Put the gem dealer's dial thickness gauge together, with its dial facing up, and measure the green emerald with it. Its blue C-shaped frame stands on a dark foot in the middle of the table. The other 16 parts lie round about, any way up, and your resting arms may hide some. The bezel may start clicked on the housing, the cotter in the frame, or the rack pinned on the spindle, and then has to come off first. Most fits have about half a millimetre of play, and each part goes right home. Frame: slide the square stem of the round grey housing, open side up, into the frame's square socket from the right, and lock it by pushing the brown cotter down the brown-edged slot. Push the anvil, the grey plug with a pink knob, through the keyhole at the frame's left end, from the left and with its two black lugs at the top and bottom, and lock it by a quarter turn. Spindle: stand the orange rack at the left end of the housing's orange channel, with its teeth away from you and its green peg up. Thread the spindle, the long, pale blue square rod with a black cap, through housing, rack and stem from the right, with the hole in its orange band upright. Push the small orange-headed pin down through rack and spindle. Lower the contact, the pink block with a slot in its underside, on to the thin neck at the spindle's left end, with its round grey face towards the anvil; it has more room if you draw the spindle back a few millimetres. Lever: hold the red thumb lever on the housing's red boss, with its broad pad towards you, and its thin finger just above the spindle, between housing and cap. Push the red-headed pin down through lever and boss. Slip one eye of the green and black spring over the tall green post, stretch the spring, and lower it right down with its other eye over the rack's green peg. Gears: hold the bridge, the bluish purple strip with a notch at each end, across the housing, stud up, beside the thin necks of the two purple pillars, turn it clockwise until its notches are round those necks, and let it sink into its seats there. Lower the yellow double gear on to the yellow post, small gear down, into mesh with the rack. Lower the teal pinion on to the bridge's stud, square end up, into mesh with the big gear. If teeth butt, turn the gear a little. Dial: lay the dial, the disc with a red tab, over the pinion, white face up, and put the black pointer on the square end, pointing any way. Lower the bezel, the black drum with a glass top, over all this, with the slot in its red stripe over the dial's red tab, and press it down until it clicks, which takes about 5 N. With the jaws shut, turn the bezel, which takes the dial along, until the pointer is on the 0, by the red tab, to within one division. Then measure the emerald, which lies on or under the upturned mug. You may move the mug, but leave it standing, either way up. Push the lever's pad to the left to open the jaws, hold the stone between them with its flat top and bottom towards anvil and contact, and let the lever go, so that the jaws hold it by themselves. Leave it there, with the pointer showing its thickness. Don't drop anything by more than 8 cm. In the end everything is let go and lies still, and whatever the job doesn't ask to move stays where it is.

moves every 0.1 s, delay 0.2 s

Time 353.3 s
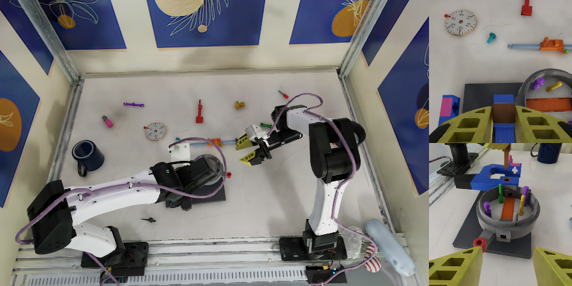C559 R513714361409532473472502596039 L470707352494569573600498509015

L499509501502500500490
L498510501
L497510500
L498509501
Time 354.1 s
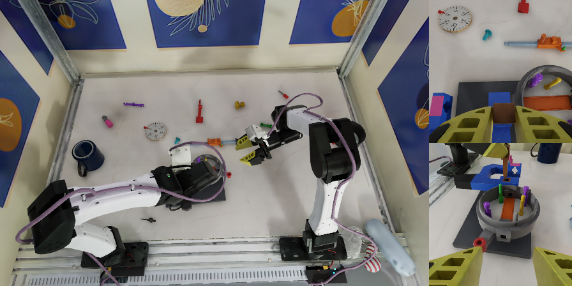C559 R513714361409532473472502596039 L471710351496568573600497508015

L498505501
L498504501
L499501501
hold
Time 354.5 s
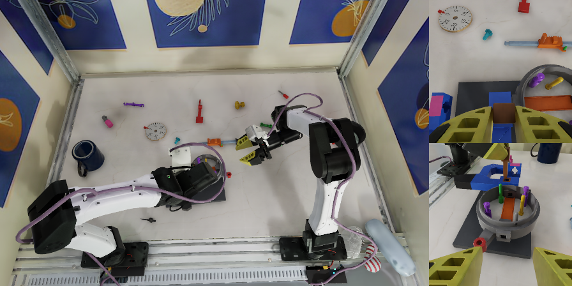C559 R513714361409532473472502596039 L471711351496567574600497509015

hold
hold
hold
hold
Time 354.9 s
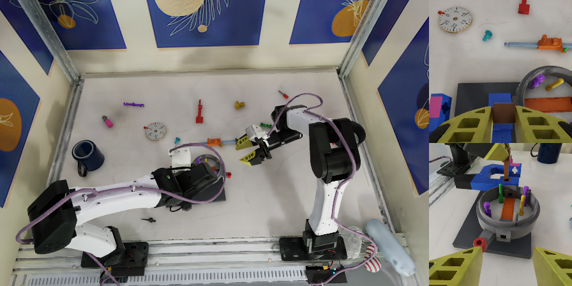C559 R513714361409532473472502596039 L471711352496567574600496509015

L500502500
L501504501
L501505501
L501506501
L500507501
L499507500
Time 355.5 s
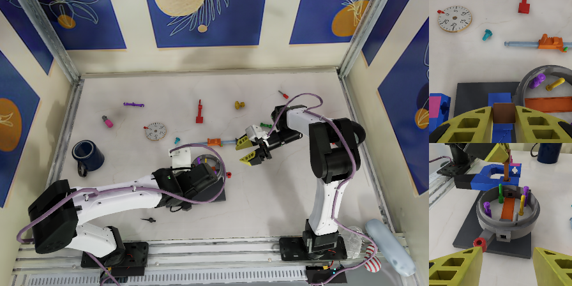C559 R513714361409532473472502596039 L471712352496567574600496509015

L499507500
L499507499497501501490
L499507498497501502490
L499507498497501502490
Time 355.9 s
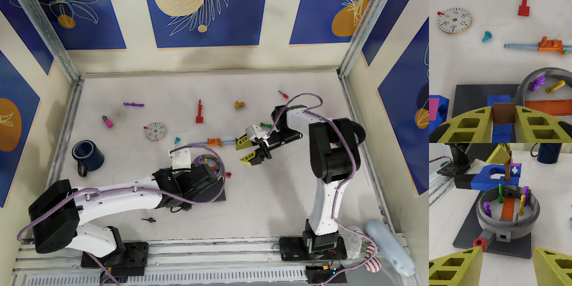C559 R513714361409532473472502596039 L471712352496565576599495509015

L499507498497501502490
L499507498497501502490
L499507498497501502490
L499507498497501501490
L499507498497501501490
L500506497497501501490
L500506497497501501490
L500506497497501501490
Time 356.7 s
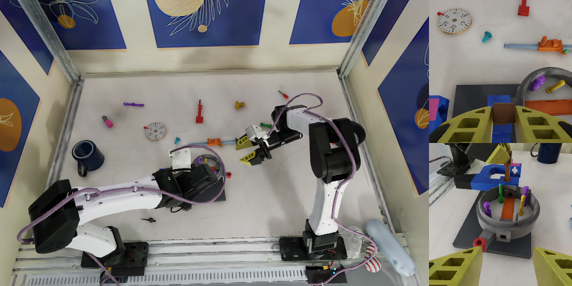C559 R513714361409532473472502596039 L471712352496565576600496509015

L500506497497501501490
L498502496497501502490
L497498495496501503490
L497493496496501502490
L499487497497501501490
L500487498
L502487499499500499490
L504486501
L505486502501500496490
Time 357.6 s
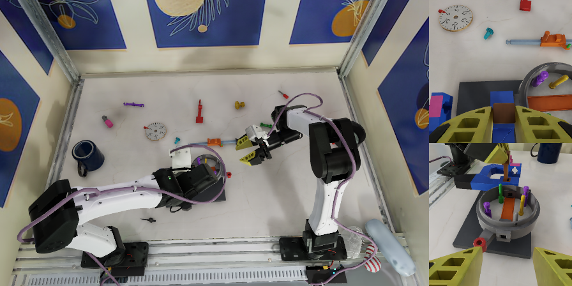C559 R513714361409532473472502596039 L470712352495567574600498508015

L504488502501499496490
L503491501500499495490
L502495500500498495490
L502496500500498496490
L502496500500499496490
L502495500500499496490
L502495500500499496490
L502495500500499496490
L502496500500499496490
L502496500500499496490
L502496500500499496490
L502496500500499496490
L502496500500499497490
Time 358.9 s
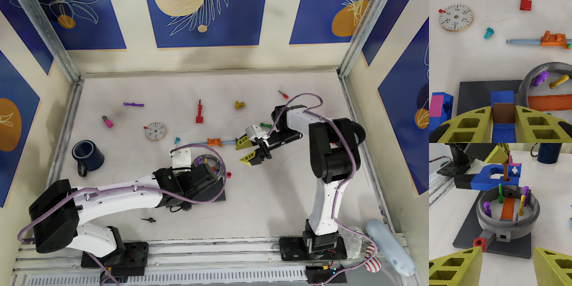C559 R513714361409532473472502596039 L470712351495567574600499508015

L502496500
L502496500
L502496500
L501496500
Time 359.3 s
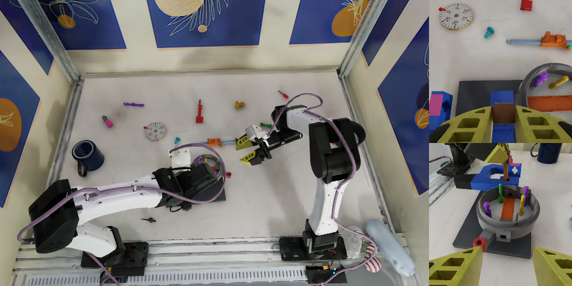C559 R513714361409532473472502596039 L470712351495568573599497510015

L501497501
L500497501
L500497502
L500497502
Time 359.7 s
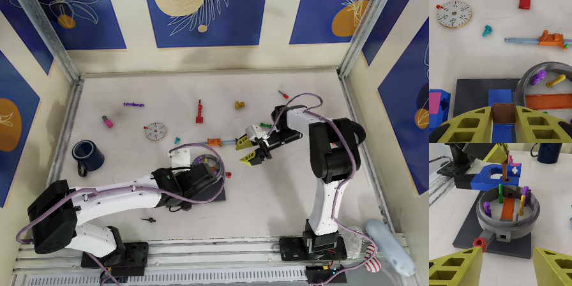C559 R513714361409532473472502596039 L471712351496568573599495509015

L499497502
L499497502
L498498501
L498499501
